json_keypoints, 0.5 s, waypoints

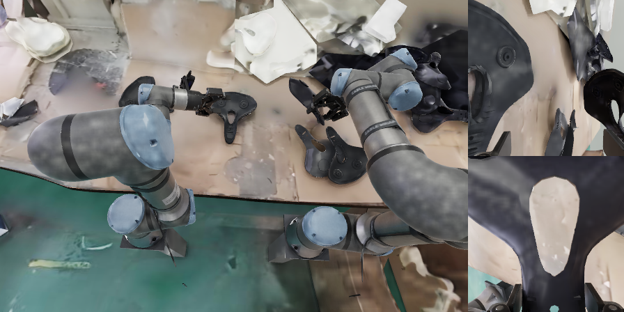R 392 -300 229, -11 63 -77, -15 -77 -62, 63. L 456 32 185, 27 -87 -42, 2 -43 90, 88. Camera -172 -22 959, 46 1 -89, 6 -100 2
{"right": {"points": [405.8, -376.1, 321.4, 398.3, -268.4, 254.7, 386.2, -332.4, 203.8]}, "left": {"points": [424.1, 135.5, 235.6, 457.6, 8.4, 233.4, 455.0, 54.9, 136.5]}}

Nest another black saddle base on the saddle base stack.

{"right": {"points": [385.4, -361.5, 317.3, 402.0, -245.8, 282.8, 406.6, -265.2, 245.7]}, "left": {"points": [432.3, 156.3, 209.2, 453.4, 55.9, 291.3, 483.4, 36.8, 190.2]}}
